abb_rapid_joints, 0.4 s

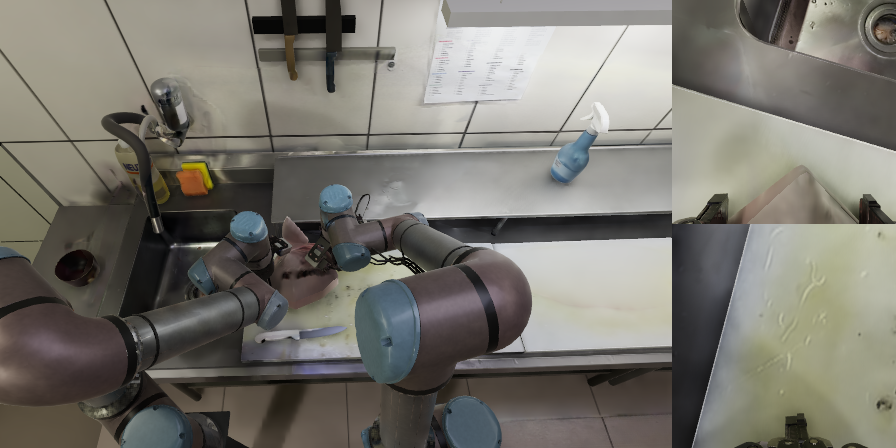R joints 103 -74 117 -132 -91 -90, 459 -56 240, 0 0 -100, -97 -24 0, 0. L joints 50 -86 132 -135 -89 35, 390 145 234, -1 1 -100, 96 27 0, 87. Camera -94 -32 1242, 57 -2 -82, -3 -100 0
T_ROB_R: MoveAbsJ [103.4,-74.4,116.8,-132.4,-91.0,-89.7], vmax, fine, tool0;
T_ROB_R: g_MoveTo 0.2;
T_ROB_L: MoveAbsJ [49.5,-86.0,132.3,-135.5,-89.4,34.5], vmax, fine, tool0;
T_ROB_L: g_MoveTo 87.2;

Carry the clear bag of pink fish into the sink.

T_ROB_R: MoveAbsJ [104.0,-74.3,116.1,-131.8,-90.8,-89.1], vmax, fine, tool0;
T_ROB_R: g_MoveTo 0.0;
T_ROB_L: MoveAbsJ [48.8,-86.0,131.8,-135.2,-89.5,33.8], vmax, fine, tool0;
